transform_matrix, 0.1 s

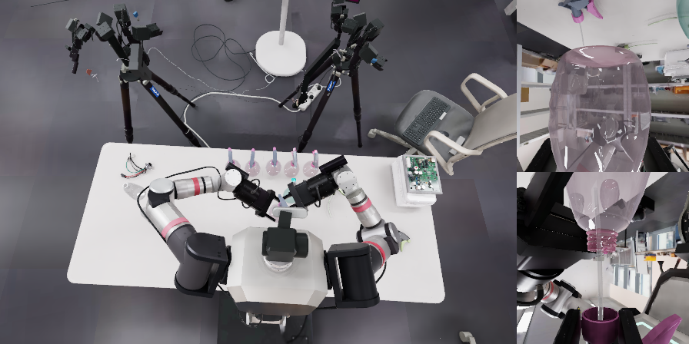R 211 -33 389, -40 83 -38, -90 -44 -2, 29. L 211 -15 274, -37 -83 -42, 91 -41 0, 70. Camera -6 52 1386, 32 2 -95, 5 -100 0
right matrix: 0.187 -0.897 -0.399 0.211 -0.334 -0.441 0.833 -0.033 -0.924 -0.023 -0.382 0.389; gripper: 0.029
left matrix: 0.172 0.912 -0.372 0.211 0.383 -0.409 -0.828 -0.015 -0.908 0.000 -0.419 0.274; gripper: 0.070

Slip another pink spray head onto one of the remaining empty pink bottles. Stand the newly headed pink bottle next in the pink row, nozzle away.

right matrix: 0.184 -0.898 -0.399 0.210 -0.336 -0.439 0.833 -0.032 -0.924 -0.019 -0.383 0.382; gripper: 0.000
left matrix: 0.173 0.912 -0.372 0.211 0.382 -0.410 -0.828 -0.015 -0.908 0.001 -0.419 0.274; gripper: 0.029
